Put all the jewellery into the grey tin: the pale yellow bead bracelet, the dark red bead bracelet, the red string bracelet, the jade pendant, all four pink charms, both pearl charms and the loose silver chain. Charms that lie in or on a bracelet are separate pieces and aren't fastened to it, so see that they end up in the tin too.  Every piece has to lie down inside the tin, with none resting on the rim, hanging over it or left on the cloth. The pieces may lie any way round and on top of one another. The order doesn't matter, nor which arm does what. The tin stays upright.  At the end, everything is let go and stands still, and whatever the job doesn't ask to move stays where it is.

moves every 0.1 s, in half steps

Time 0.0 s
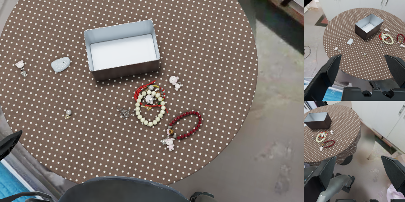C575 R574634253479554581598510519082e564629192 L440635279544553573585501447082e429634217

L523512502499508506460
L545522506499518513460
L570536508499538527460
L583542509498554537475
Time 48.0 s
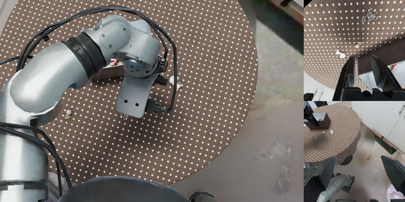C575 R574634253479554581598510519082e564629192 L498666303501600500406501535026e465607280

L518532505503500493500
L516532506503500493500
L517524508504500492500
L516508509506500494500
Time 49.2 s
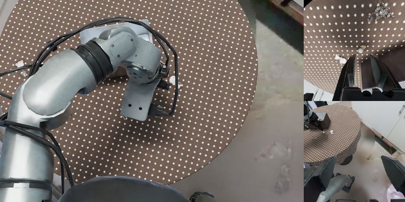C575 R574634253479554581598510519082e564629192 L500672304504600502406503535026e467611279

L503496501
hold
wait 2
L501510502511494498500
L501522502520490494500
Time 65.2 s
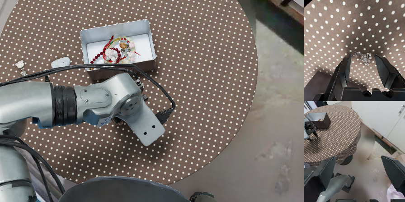C575 R574634253479554581598510519082e564629192 L490679288505600498419504441043e450615276

L498504501
hold
hold
L499502498500500500460
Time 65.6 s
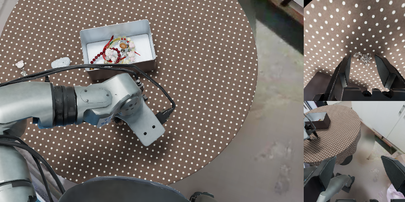C575 R574634253479554581598510519082e564629192 L490679289506600499419504441038e450615276

L499502498500500500460
L499502498498500501468
L499502498498500501468
L499502498498500501469
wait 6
L499472498
L499444498
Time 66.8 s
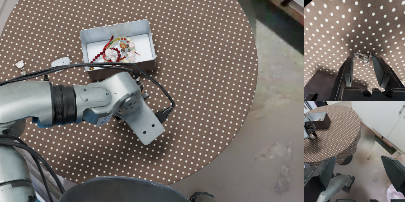C575 R574634253479554581598510519082e564629192 L489677289504600499419503441032e449614276

L501396504502502499490
L504366509504502495490
L488380558507500496490
L478412601508500494490
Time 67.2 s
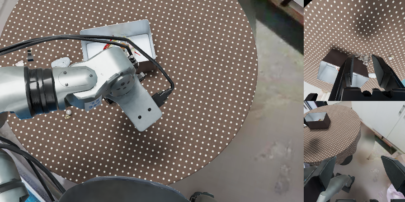C575 R574634253479554581598510519082e564629192 L488658296505600503419506442032e447604276

L467436638511500495490
L461442651514500493490
L469494622513502494490
L471544594511500495490
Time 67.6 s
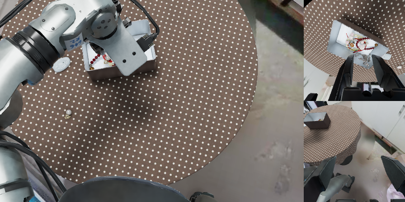C575 R574634253479554581598510519082e564629192 L483654318508599509419512443032e452603278

L483578550506500498490
L485586524
L488566511
L494546509
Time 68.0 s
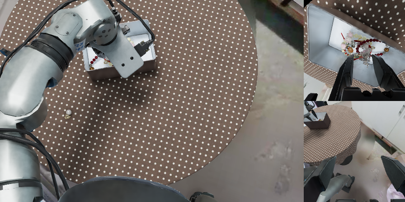C575 R574634253479554581598510519082e564629192 L481669322508599510419513443032e458611279

L496518508
L497504507
L496496505502498499514
L496494505502498499510
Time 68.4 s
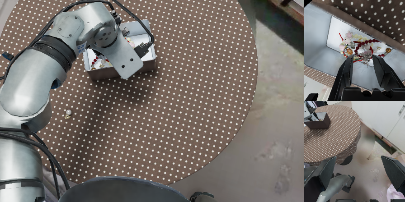C575 R574634253479554581598510519082e564629192 L481671322508599511419513443037e459612279

L498494504502498499508
L499494503
L501496502
L499496503
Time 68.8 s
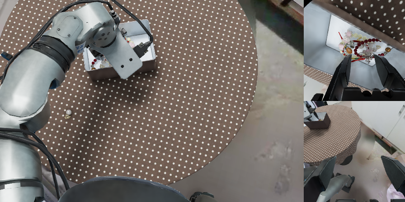C575 R574634253479554581598510519082e564629192 L480671322508599511419513443041e459612279

L499496503
L501496502
hold
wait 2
L500476500
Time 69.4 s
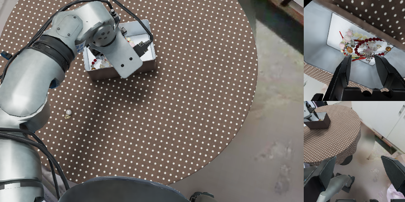C575 R574634253479554581598510519082e564629192 L480670323508599511419513443041e458611279

L500452500
L491420482498518501500
L484402462497534502500
L464432425496556505484
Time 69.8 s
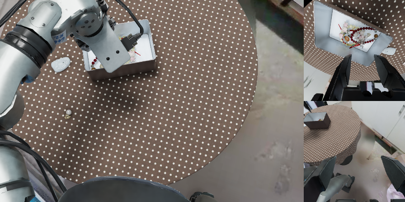C575 R574634253479554581598510519082e564629192 L475656320507599511414511451038e449604277

L457472396494572506484
L448508383496582508491
L450524382497586509500
L451546394497578509500
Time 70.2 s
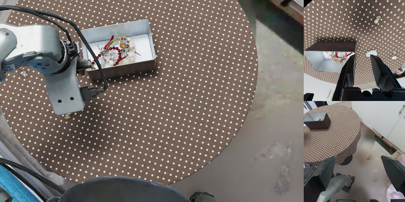C575 R574634253479554581598510519082e564629192 L463656301506600505401506491026e434601267

L454562403496572508500
L468570435499552506500
L480570463502534503500
L494558487503518501500
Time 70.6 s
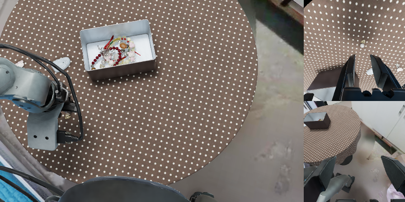C575 R574634253479554581598510519082e564629192 L457668289504600501402504519026e428603262

L497544499503508501500e500532500
L501524502e500524500
L499508506
L500498507
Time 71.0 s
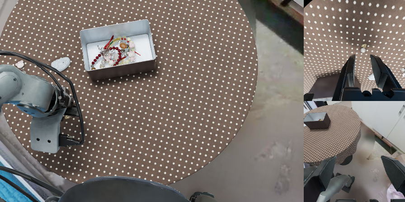C575 R574634253479554581598510519082e564629192 L457672289505600502402504522026e429607262

hold
hold
hold
hold
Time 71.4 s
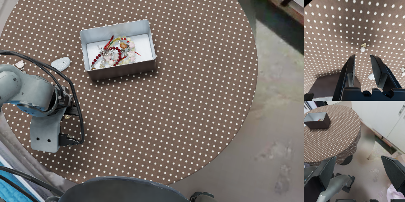C575 R574634253479554581598510519082e564629192 L457672290504600502402504522026e428607262

hold
hold
hold
L496514501
L494526502501504502500
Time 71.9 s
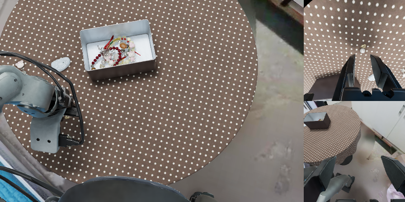C575 R574634253479554581598510519082e564629192 L457673289504600502403504522026e429607262

L495530503
L496528505
L497522502
L497518499
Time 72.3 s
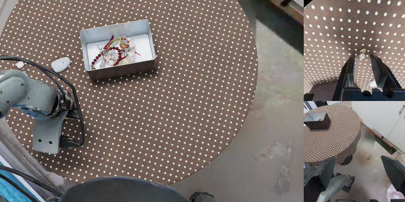C575 R574634253479554581598510519082e564629192 L456678290504600503403503524026e429610262

L497512499
L497506499
hold
hold
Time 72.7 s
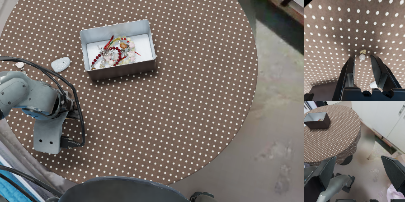C575 R574634253479554581598510519082e564629192 L456679290504600503403503524026e429610262

hold
hold
hold
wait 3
L499502498500500500474
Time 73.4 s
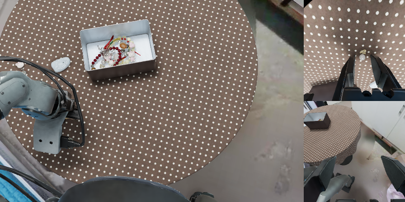C575 R574634253479554581598510519082e564629192 L456679290504600503403503524020e429610262

L499502498500500500474
L501500497499500498488
L502500499498500501491
L502500499498500501491
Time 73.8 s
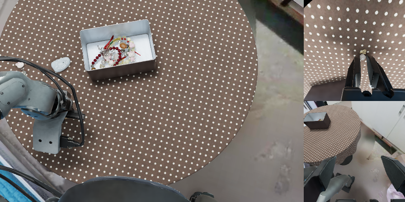C575 R574634253479554581598510519082e564629192 L456679290504600503403503524010e429610262

L502500499500500500491
hold
hold
hold
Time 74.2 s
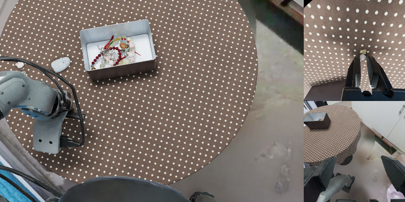C575 R574634253479554581598510519082e564629192 L456679290504600503403503524010e429610262

hold
L501476497
L502450499
L511406505502500496491
L517378511506498494491
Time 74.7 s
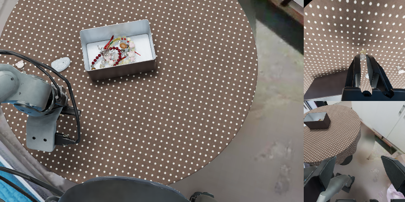C575 R574634253479554581598510519082e564629192 L455668291502600504402501522010e429606262

L547386538512496492491
L577410564514496493491
L597450591519492492491
L593474606523486492491
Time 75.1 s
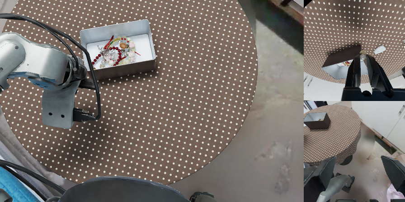C575 R574634253479554581598510519082e564629192 L469656302505599513403502522010e436603268

L593492614524486493491e586532560
L589490623530486494491e599528554
L579512615527486494491
L561532606526486495491
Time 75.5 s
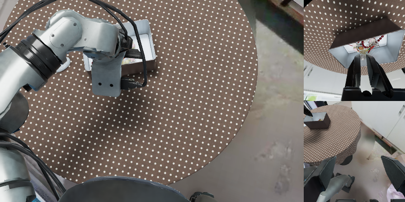C575 R574634253479554581598510519082e564629192 L487660319508597525402504518010e452609278

L536552572518490498491
L508558548513492501491
L494546528510496501491
L498532518507498500491
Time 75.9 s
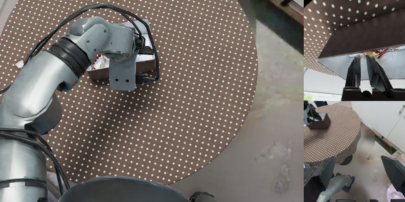C575 R574634253479554581598510519082e564629192 L490672325507595529401503514010e461614279

L500510514507500500491
L503496512
L504490509504502499514
L501490509503500501510
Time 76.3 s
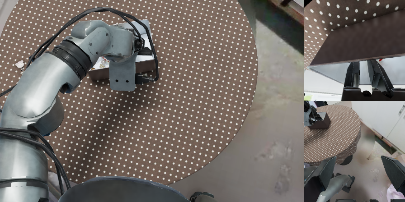C575 R574634253479554581598510519082e564629192 L489673325507595530401503513016e462615279

L503490508503500501507
L506488508
L506488508
L503492505
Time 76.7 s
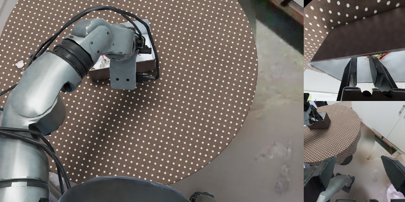C575 R574634253479554581598510519082e564629192 L490672326507595531401503514019e463614279

L501496502
hold
hold
hold
L497472502502502499500
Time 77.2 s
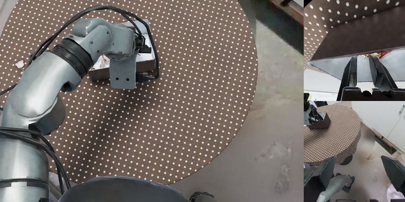C575 R574634253479554581598510519082e564629192 L489672326507595531401502514019e462613279

L494448499500504500500
L468422488494524502500
L443410476485542503500
L403424463481562508521
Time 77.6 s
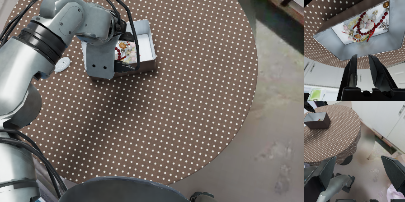C575 R574634253479554581598510519082e564629192 L482656326512595529404503529024e455604278

L380452453476572514521
L351482453476572521512
L347496455477572523500
L377550464482558519500
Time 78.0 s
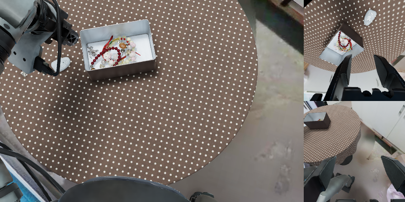C575 R574634253479554581598510519082e564629192 L458649321514598514424502564040e445594274

L411602468483544514500
L452618479488524508500
L476596497498510504500
L491566504
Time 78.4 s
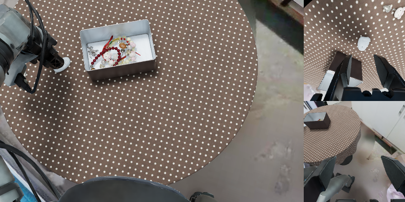C575 R574634253479554581598510519082e564629192 L451668317511599504435504576040e444600275

L494546506
L496522508e514508507
L493510504e511500505
L488504501
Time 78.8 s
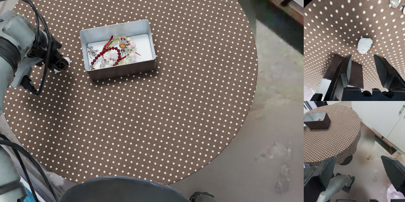C575 R574634253479554581598510519082e564629192 L452671318512599505436504576040e446602276

L487506499
L488504501
L490504499
L493504500
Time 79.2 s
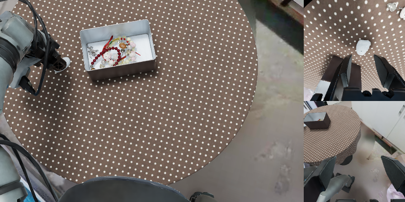C575 R574634253479554581598510519082e564629192 L450672318511599505435503576040e446602276

L496502498
L497502499
hold
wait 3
L498512501500502500500
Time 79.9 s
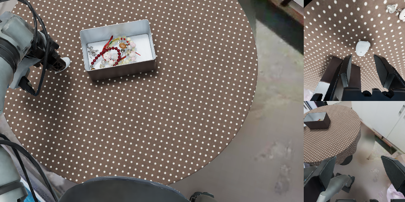C575 R574634253479554581598510519082e564629192 L450672318511599505434503575040e446603276

L498524504500506500500
L499528506
L498524508
L496518505
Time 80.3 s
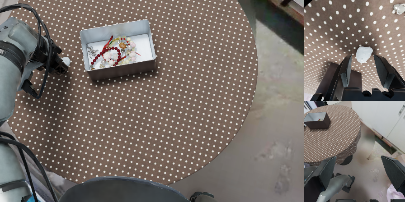C575 R574634253479554581598510519082e564629192 L450678317511599504436504577040e448607276

L497514507
L499506506e511502505
L501500504e509498503
hold
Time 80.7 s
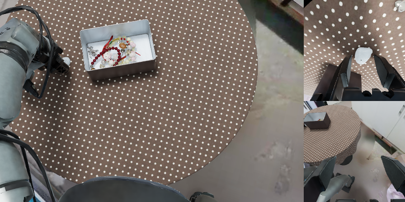C575 R574634253479554581598510519082e564629192 L450679318511599505436504577040e449608277

hold
hold
hold
hold
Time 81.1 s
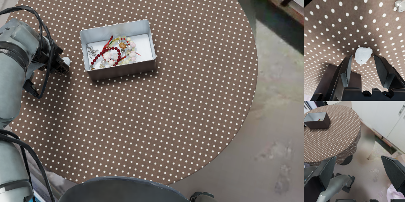C575 R574634253479554581598510519082e564629192 L450679318512599505437503577040e449608277

L497500499500500500460
L498500501500500500460
L500500500500500500471
L500500500500500500472
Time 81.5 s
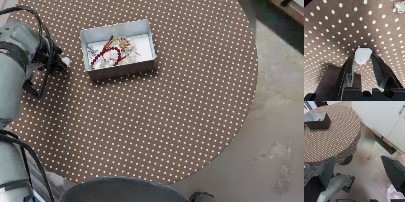C575 R574634253479554581598510519082e564629192 L450679318511599505436504577029e449607277

L500500500500500500472
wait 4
L500474500
L500446500
L504402499504490499490
L505378497506480498490
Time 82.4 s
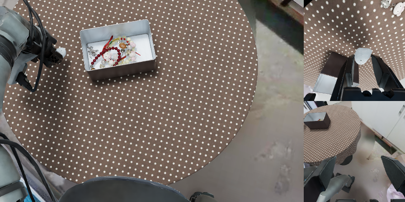C575 R574634253479554581598510519082e564629192 L450665320512599509433501574029e446598275

L540390495511456495490
L574418496513438491490
L605454495509426489490
L620472499507424486490
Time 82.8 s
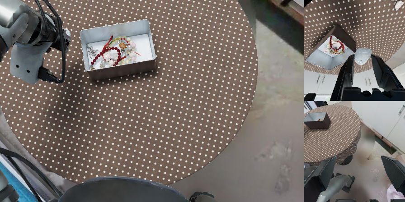C575 R574634253479554581598510519082e564629192 L459652321506597524410495543029e446589273

L629490503500422486490
L635494508497420485490
L628526511491422487490
L614552513489426488490e595570528
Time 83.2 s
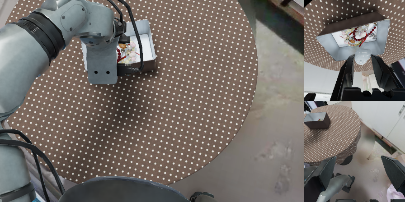C575 R574634253479554581598510519082e564629192 L482656321498597523400498502029e458593278

L571570513493450490490e567578518
L536566514499470491490
L510546515503486493490
L511536512504496495490
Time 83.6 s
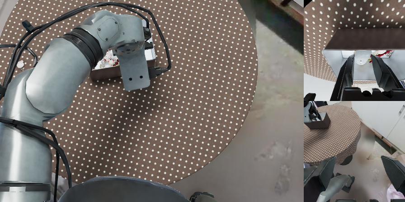C575 R574634253479554581598510519082e564629192 L489669321497598519401500484029e467605280

L505514511505498497490
L506502508
L503494505503500498514
L505496504502500499510
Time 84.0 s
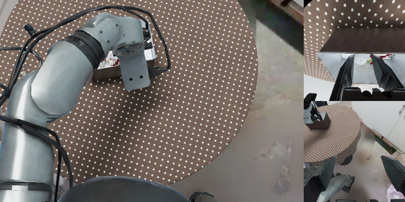C575 R574634253479554581598510519082e564629192 L489671322498598520401501484035e468607280

L507496503502500499508
L507494503
L504496502
L506496501
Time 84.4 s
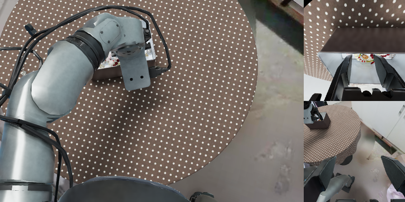C575 R574634253479554581598510519082e564629192 L489671322498598520401501484039e468607280

L504496502
L503496501
hold
hold
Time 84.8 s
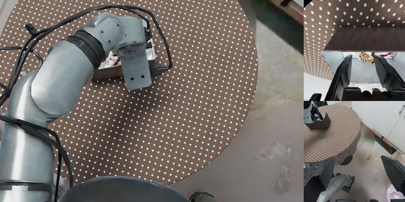C575 R574634253479554581598510519082e564629192 L490670322498598521401502484039e468606280

hold
hold
L500476500
L500450500
L478420496499498498500
